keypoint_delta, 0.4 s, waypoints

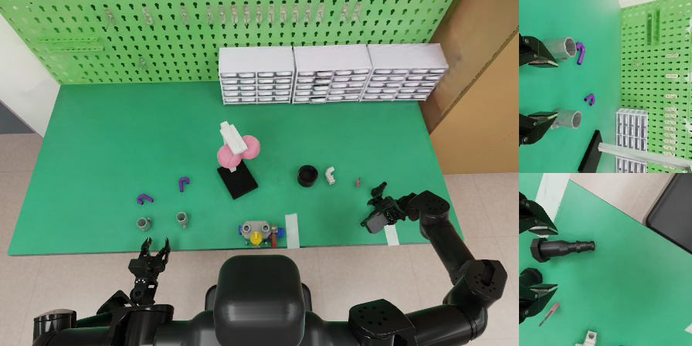R 447 1170 418, -13 96 27, -53 -29 80, 67. L -381 1171 306, 4 23 97, 100 -3 -4, 60. Camera 1248, 0 89 45, 100 0 0

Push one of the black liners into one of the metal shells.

R520507521548493485530516490 L482516524453506513446503477
